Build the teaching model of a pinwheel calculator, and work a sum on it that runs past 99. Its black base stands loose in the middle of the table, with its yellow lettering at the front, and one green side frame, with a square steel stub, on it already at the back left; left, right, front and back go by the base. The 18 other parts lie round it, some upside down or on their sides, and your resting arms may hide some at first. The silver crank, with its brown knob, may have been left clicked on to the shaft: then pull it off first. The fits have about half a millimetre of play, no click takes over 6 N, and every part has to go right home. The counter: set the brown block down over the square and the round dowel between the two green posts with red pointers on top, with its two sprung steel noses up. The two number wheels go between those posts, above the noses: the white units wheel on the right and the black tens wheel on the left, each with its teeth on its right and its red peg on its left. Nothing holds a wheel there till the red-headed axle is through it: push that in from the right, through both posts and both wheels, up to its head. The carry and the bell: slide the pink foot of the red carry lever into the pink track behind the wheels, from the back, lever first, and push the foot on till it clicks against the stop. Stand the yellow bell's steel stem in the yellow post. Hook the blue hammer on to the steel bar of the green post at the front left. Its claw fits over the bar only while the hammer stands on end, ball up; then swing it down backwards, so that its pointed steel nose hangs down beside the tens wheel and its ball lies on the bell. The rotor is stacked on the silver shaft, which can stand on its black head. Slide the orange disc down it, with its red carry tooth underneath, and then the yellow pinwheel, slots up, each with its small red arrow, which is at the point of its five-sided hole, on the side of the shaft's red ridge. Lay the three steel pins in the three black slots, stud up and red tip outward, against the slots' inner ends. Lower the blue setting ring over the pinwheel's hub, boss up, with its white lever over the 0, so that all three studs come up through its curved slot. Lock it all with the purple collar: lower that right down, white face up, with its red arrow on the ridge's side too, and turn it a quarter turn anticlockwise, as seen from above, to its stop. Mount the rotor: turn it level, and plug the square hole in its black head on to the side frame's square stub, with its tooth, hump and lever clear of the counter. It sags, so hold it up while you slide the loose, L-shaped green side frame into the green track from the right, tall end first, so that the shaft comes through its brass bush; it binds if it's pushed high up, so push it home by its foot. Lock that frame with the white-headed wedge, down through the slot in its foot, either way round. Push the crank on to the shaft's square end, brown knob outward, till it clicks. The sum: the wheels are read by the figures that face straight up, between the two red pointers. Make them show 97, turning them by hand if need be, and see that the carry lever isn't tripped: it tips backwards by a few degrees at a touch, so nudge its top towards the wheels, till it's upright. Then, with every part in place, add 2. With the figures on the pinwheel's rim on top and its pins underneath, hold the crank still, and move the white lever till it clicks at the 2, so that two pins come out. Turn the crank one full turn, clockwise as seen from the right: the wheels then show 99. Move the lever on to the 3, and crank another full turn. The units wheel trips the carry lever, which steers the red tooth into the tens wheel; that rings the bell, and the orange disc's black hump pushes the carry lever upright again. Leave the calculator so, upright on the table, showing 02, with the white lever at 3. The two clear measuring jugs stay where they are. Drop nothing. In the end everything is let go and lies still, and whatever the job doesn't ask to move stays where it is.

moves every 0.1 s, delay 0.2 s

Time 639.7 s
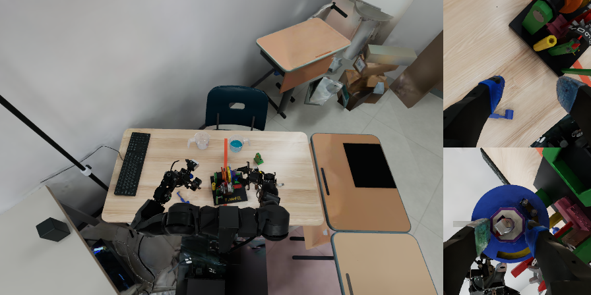C560 R516795379412534533504575434032e552738323 L477773357545584532575484436051e426732296

L525508514502517507500
L525508513501517507500
L525508513501518506500
L524508514501518507500
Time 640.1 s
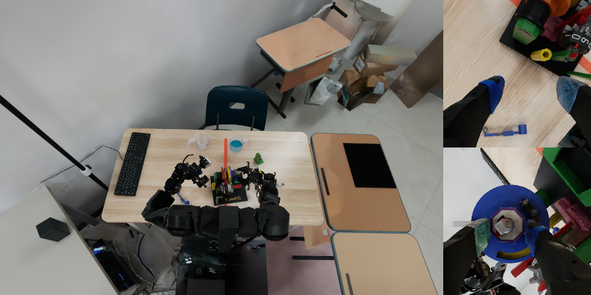C560 R516795379412534533504575434032e552738323 L486777361543587522558492419051e433736308

L522508512501516507500e514492531
L519506511501514505500e510489528
L513506509501512505500
L507503506500506503500
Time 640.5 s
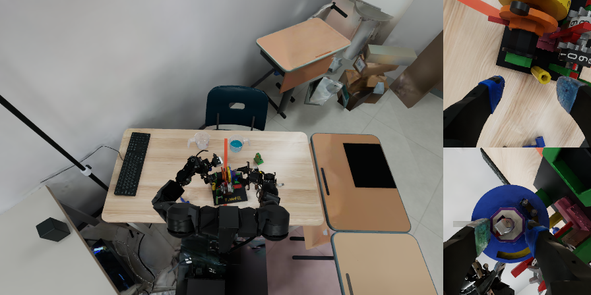C560 R516795379412534533504575434032e552738323 L495780364541590514539497408051e440736318

L508502504500505502500
L507503504500506502500e502490513
L508503504500506503500e502488514
L505502504501505503500
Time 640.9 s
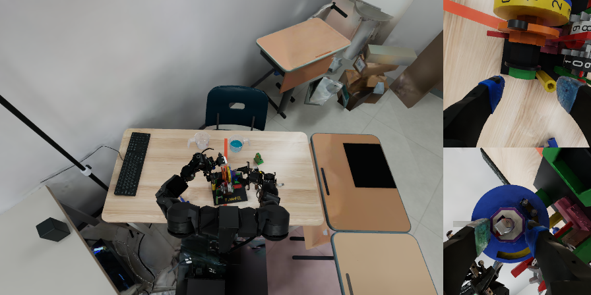C560 R516795379412534533504575434032e552738323 L498782367538592509527499404051e444734324

L505502504501504502500
L507503503500505502500
L506503503500505502500e504490512
L504501503e500491509
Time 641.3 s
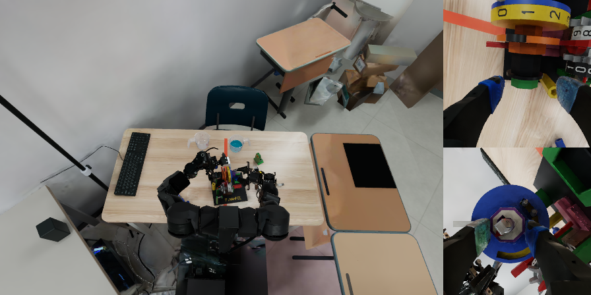C560 R516795379412534533504575434032e552738323 L500783368535593507520500402051e445731328

hold
hold
hold
hold
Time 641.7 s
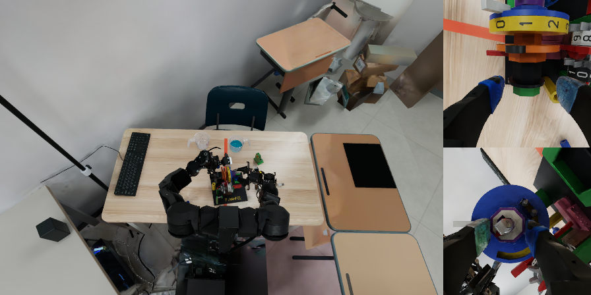C560 R516795379412534533504575434032e552738323 L502784368535594506516501401051e446729331

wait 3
L501503500
L502506500
L503508500
L503508499
L503509499e501495505
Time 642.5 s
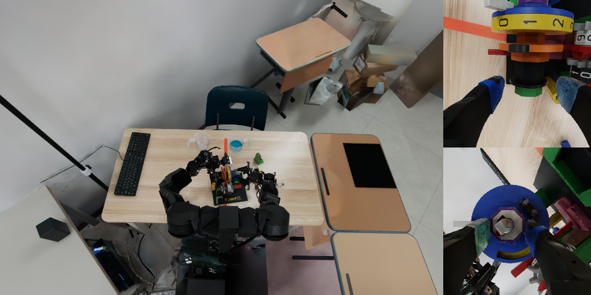C560 R516795379412534533504575434032e552738323 L501785369535594507517501401051e447729331

L503509498e501495505
L500508500
L502506502
L503507500
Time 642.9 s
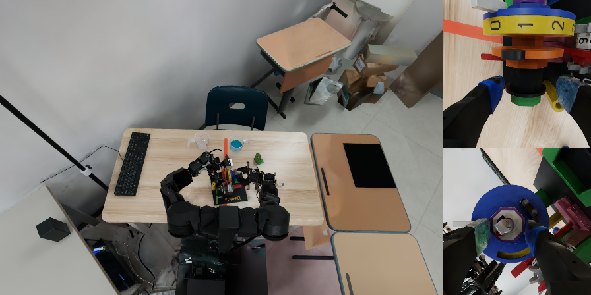C560 R516795379412534533504575434032e552738323 L502788368534594506516500401051e448729332

L504508499
L503508499
L503507499
L502508498
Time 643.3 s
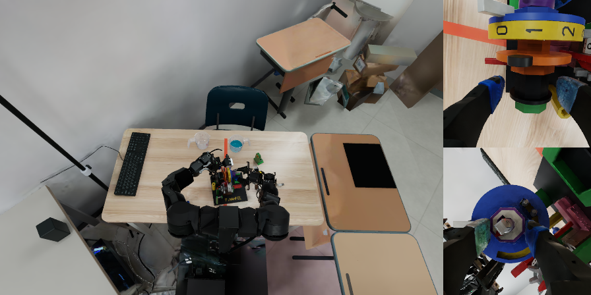C560 R516795379412534533504575434032e552738323 L503790370535594507517501401051e449729333

L503508498
L503509498
L503508498
L501506498
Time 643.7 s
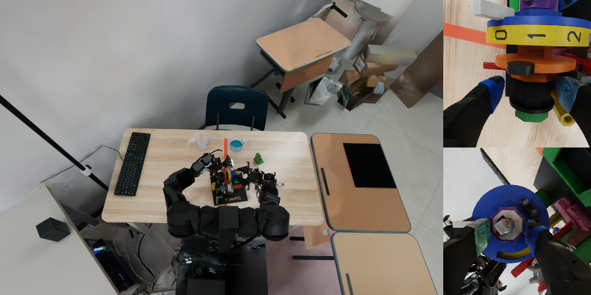C560 R516795379412534533504575434032e552738323 L504793370535594507517501401051e451729333

L501503498
L501502498
L501502498
L501501498
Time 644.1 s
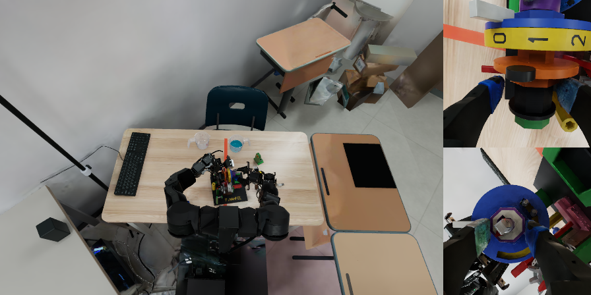C560 R516795379412534533504575434032e552738323 L505794370534594507517501401051e452730333

L501501498
L501501498
L501501498
L501501498
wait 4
L500500500499500500460
L500500500499500500460
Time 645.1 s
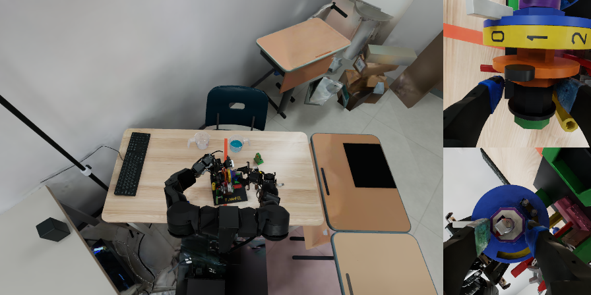C560 R516795378412534533504575434032e552738323 L504794370534594507517501401051e452730333

R498499500 L501499502500499500460
R498499500 L501499502500499500460
L501500502501499500460
hold
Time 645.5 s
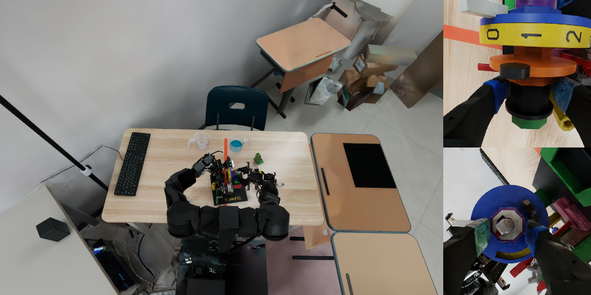C560 R517796378412534533504575434032e552738323 L504794369534594505516500401044e452730333

L501499501
hold
hold
hold
hold
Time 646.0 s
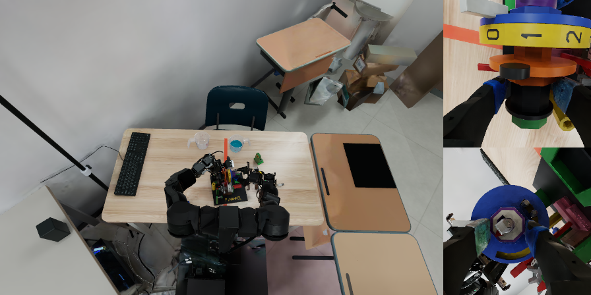C560 R517796378412534533504575434032e552738323 L504794369534594506516500401044e452730333

hold
hold
R500501500
R501502500
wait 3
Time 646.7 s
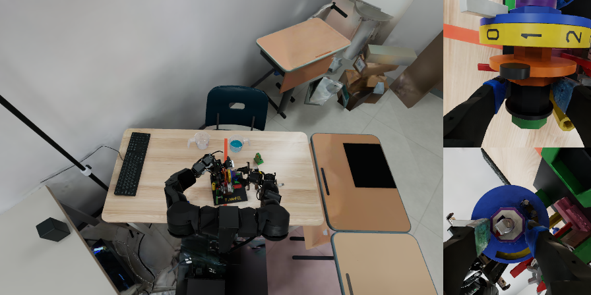C560 R517796378412534534504575434032e553737325 L504794369534594506516500401044e452730333

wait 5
R501501500500500499514
R501501500500500499512
R501501500500500499509
R501504497
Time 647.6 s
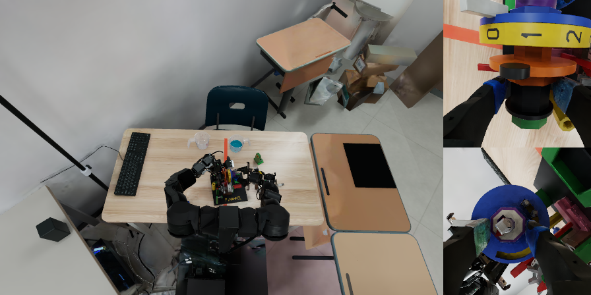C560 R516795379412533534503576435037e553736325 L504794369534594506516500401044e452730333

R501504497
R501504497e501498502
R501503498e502498503
R501502498e502497503
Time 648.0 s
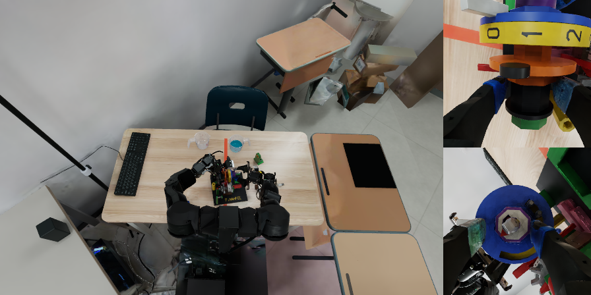C560 R516795379412533534503576435042e553737325 L505794369534594506517500401044e452730333

R501502499e502497503
R501502499e502497503
R501501499e502496504
hold
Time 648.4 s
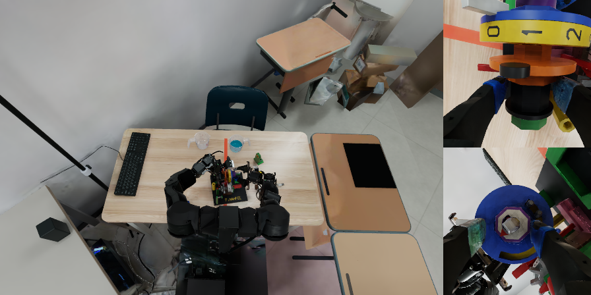C560 R516795379412533534503576435042e553737325 L505795369534594506517500401044e452730333

hold
Re502497503
Re502496504
Re502496504
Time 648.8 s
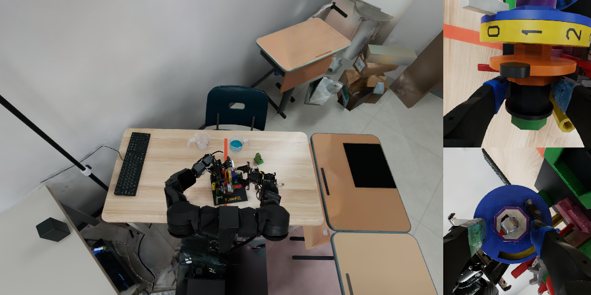C560 R516795379412533534503576435042e553737324 L505795369534594506517500401044e452730333

Re502496504
Re502496505
Re503496505
R505498498
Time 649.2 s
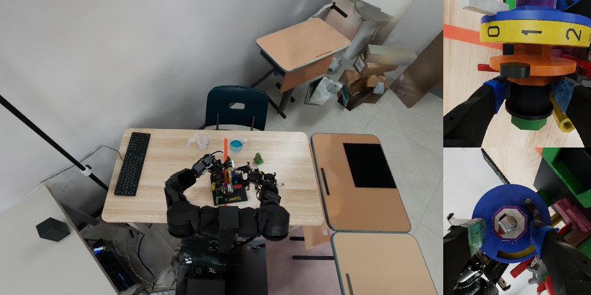C560 R516796379412534534504575434042e553737324 L505795369534594506517500401044e452730333

R509496497
R511497498
R511497501
R511496502
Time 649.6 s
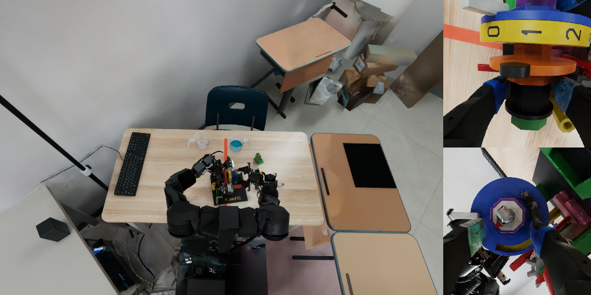C560 R517795377411533532504575434042e552740321 L505795369534594506517500401044e452730333

R511497501
R512497501
R512497501
R509498503
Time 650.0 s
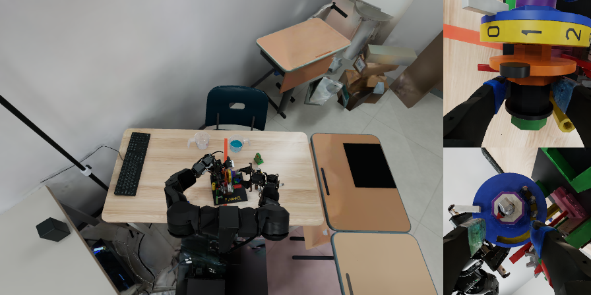C560 R519794375411533532504575434042e552742318 L505795369534594506517500401044e452730333

R507499504
R507500504
R507500504
R507500503
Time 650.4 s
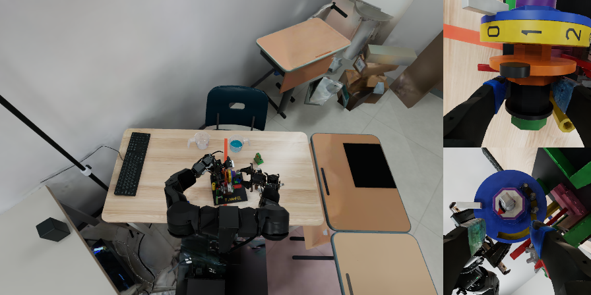C560 R520793375411533532504575434042e552742317 L505795369534594506517500401044e452730333

R507500504
R505500503
R503500502
R501500501
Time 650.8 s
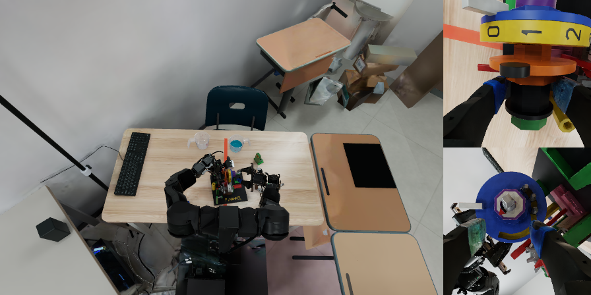C560 R521793375411533532504575434042e552742317 L505795369534594506517500401044e452730333

hold
hold
R519488494501500501489
R537475488501500501489
R539479493506499493494
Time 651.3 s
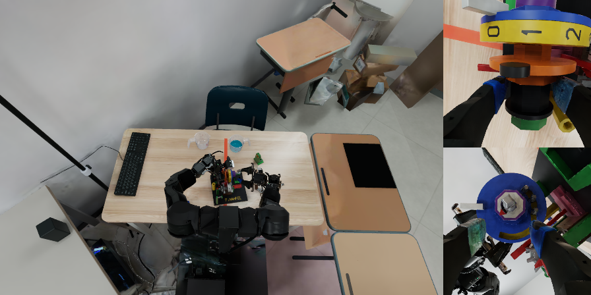C560 R522792375411532533503575434040e553742316 L505795369534594506517500401044e452730333

R526486501511496487500
R514493504512494486500
R510499504512493486500
R509502505512493486500
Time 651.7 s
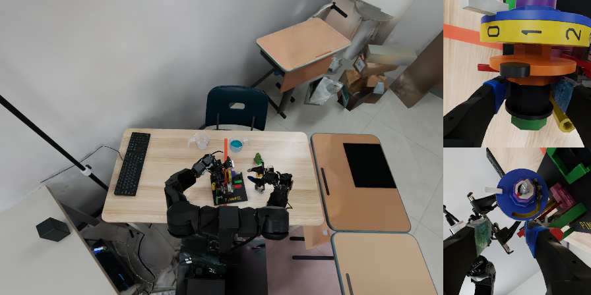C560 R535784374414538535512581442032e557744311 L505795369534594506517500401044e452730333

R510502506512494485500e512498497
R510500508512494485500e513497497
R510501506511493485500
R508502505511493485500
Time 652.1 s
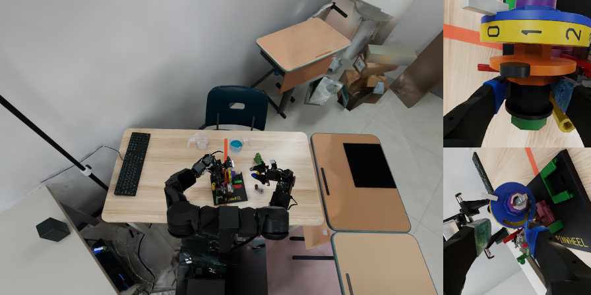C560 R540784377420548536533585459032e560744310 L505795369534594506517500401044e452730333

R509501506512494485500
R509500507512494486500
R510502506511493486500
R510501506511493485500e512497496
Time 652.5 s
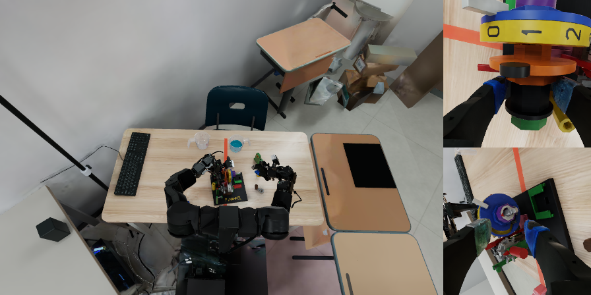C560 R544784381428558539553582476032e562743309 L505795369534594506517500401044e452730333

R509500507512494485500e512497494
R509501506512493485500
R508503504511493486500
R509501505511494486500
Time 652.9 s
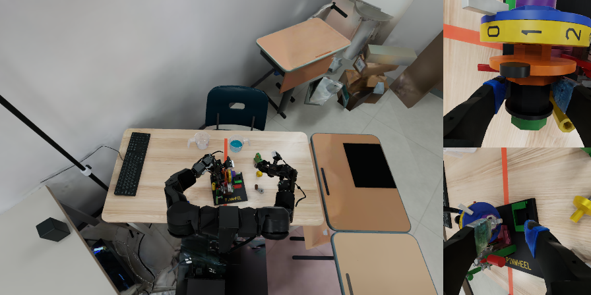C560 R548783384437564544568573492032e566742308 L505795369534594506517500401044e452730333

R509501506511494485500
R508501506511493485500
R508501506511493486500
R509502506511494486500
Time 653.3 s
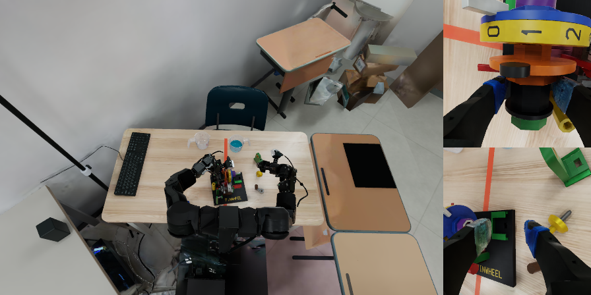C560 R552783387447568550582557509032e567742307 L505795369534594506517500401044e452730333

R509502505511494486500
R508502505511493486500
R508501506511493486500
R508502506511493486500
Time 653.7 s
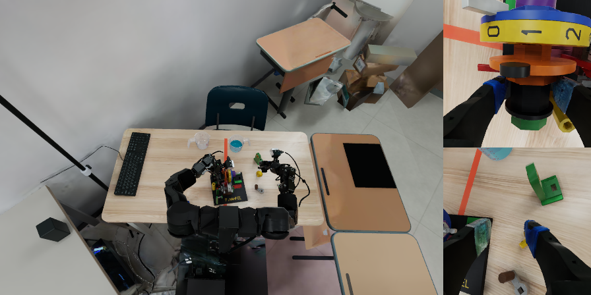C560 R557783391457569558590537523032e569741306 L505795369534594506517500401044e452730333

R508503506511494486500
R503507507507496490500
R498510507503497495500e504495507
R497510507501498497500e503495509
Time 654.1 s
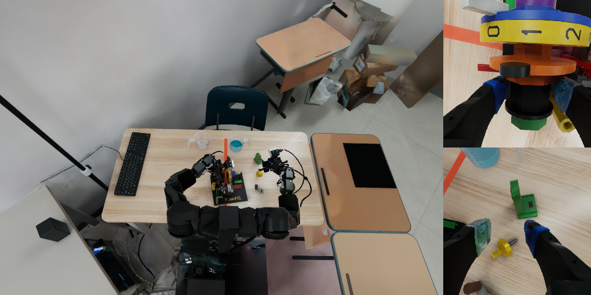C560 R561782395466566568593511536032e571740305 L505795369534594506517500401044e452730333

R500508506500499497500
R501507505500500497500
R499507505501499498500
R496507505501499498500
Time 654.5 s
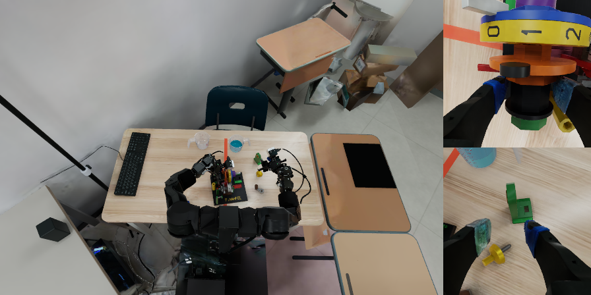C560 R561785398468565569592505538032e572739308 L505795369534594506517500401044e452730333

R496507504
R496505503500499499500
R497504501
R497503499e503498501
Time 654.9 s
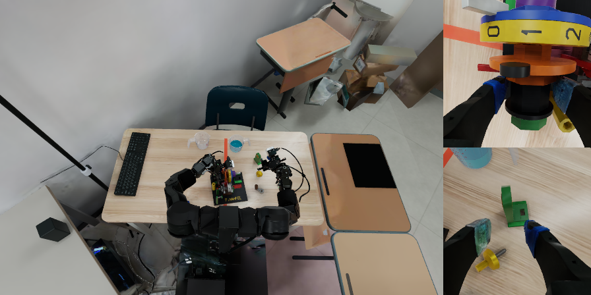C560 R561786400469565570592502539032e571739310 L505795369534594506517500401044e452730333

R496502499e503498501
hold
hold
hold
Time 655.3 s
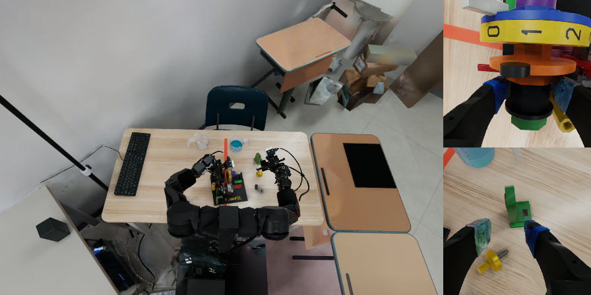C560 R559787400468565569592503540032e571738310 L505795369534594506517500401044e452730333

hold
R499503502
R498505504
R498506505
R494507504
R494506504
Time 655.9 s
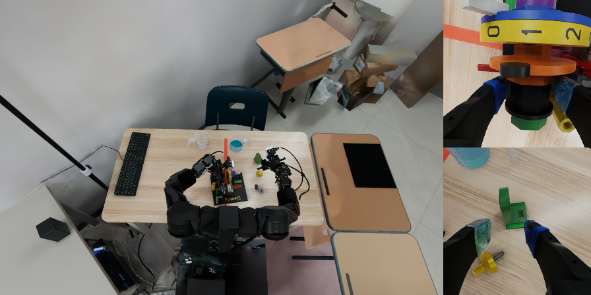C560 R560788402470565570592501539032e571738312 L505795369534594506517500401044e452730333

R494506503500498501500
R494506503
R496507503
R494507504
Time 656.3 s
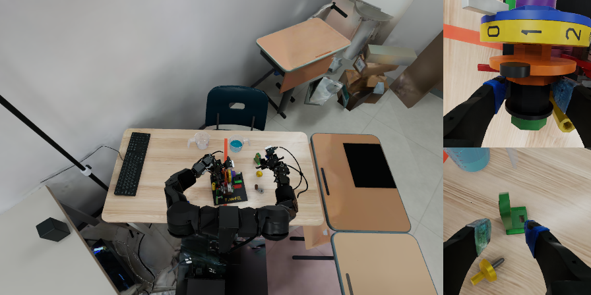C560 R559789404469564570592502539032e569737315 L505795369534594506517500401044e452730333

R494507504
R494507503
R495506502
R495506503
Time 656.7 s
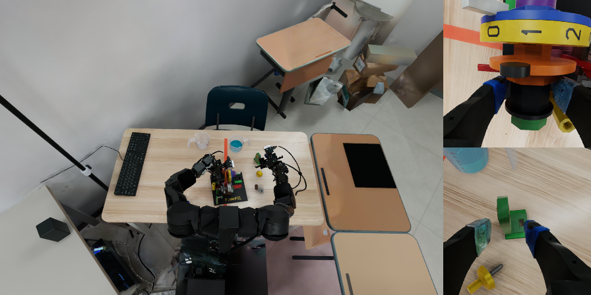C560 R559792406469564570592502539032e567736318 L505795369534594506517500401044e452730333

R495506504
R495506503498499501500
R495506502
R496504501
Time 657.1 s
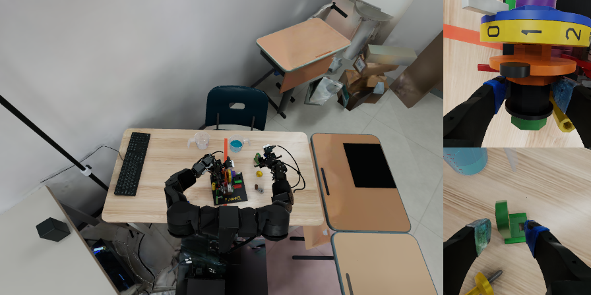C560 R558793408469564570592502539032e565735322 L505795369534594506517500401044e452730333

R496503499
R497502499
R497502499
R497501499
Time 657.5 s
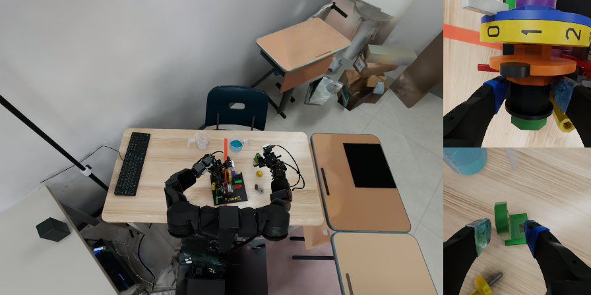C560 R557794408469565569592503539032e563733324 L505795369534594506517500401044e452730333

R496501499
R497502499
R498501499
hold
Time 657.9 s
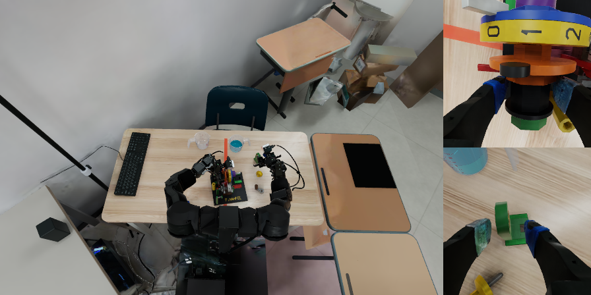C560 R557794408468565569592503540032e563733325 L505795369534594506517500401044e452730333

hold
hold
hold
R501501500500501500468
R501501500500501500468
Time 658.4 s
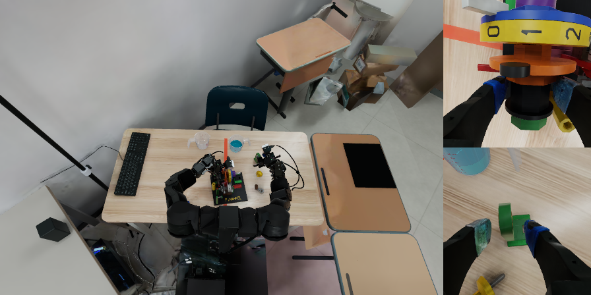C560 R556794408468565569592503540032e563733325 L505795369534594506517500401044e452730333

R501500499500500500482
R500500500500500500487
R500500501500500500487
R501499501500500500487
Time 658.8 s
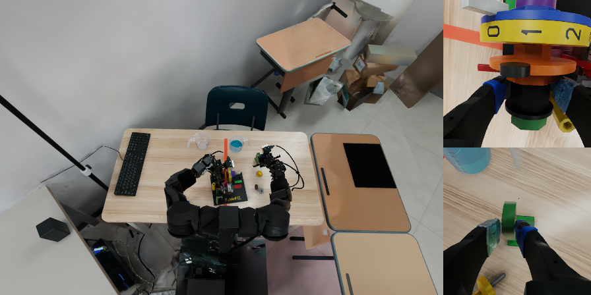C560 R556795408468565569592503540014e563734324 L505795369534594506517500401044e452730333

hold
hold
hold
hold
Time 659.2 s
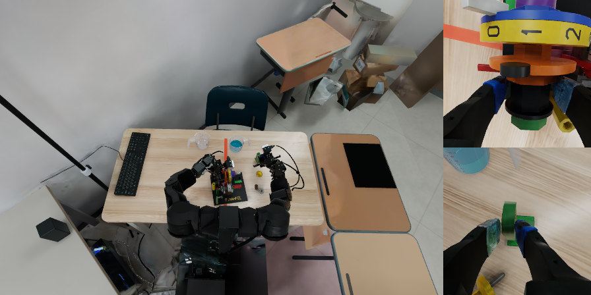C560 R556795408468565569592503540014e563734324 L505795369534594506517500401044e452730333

R500487500
R500474500
R497458498503502500490
R493450494503504500490
R484464484503504500490
R480481476504506500490
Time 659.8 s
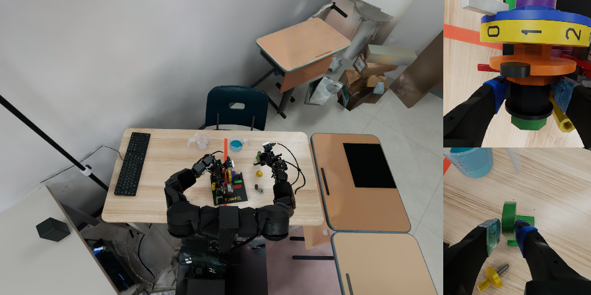C560 R556785406470567567592504538014e567737316 L505795369534594506517500401044e452730333

R479494471501506500490
R479495472501506500490
R479493474503507501490
R477496472502507501490
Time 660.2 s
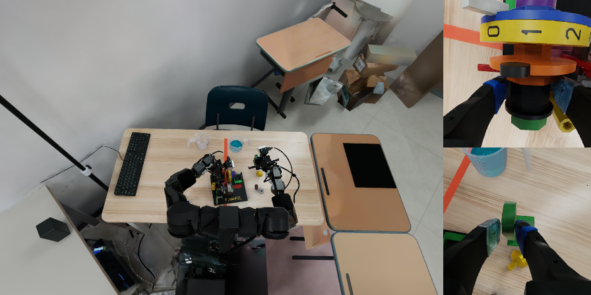C560 R549779396477567571595502530014e568742303 L505795369534594506517500401044e452730333

R479504472501507500490
R480508475501505501490
R482510478501504501490
R490504489501503500490
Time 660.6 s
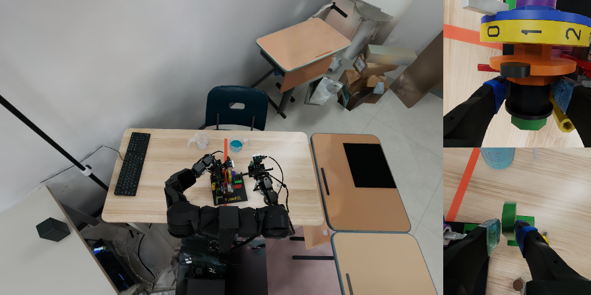C560 R542780385484566574598501520014e565745293 L505795369534594506517500401044e452730333

R492506497
R495509501
R495514499
R496512499
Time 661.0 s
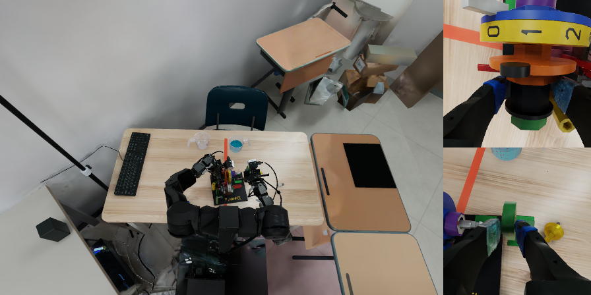C560 R538783381486565575599502517014e562746289 L505795369534594506517500401044e452730333

R497509500
R497505500
R497503500
R496503501
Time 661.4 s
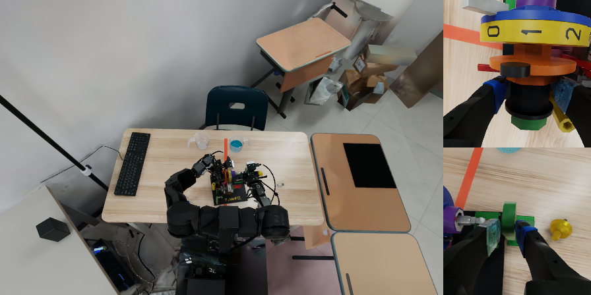C560 R536787380486565575599502517014e561747289 L505795369534594506517500401044e452730333

R495505500
R495506500
R497503501
hold
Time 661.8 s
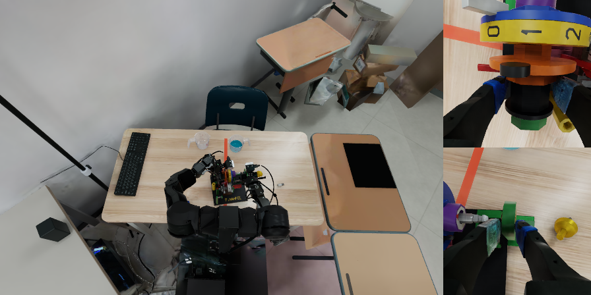C560 R535790380486565574599502517014e560747289 L505795369534594506517500401044e452730333

R500498502
R499498502
R499499501
hold
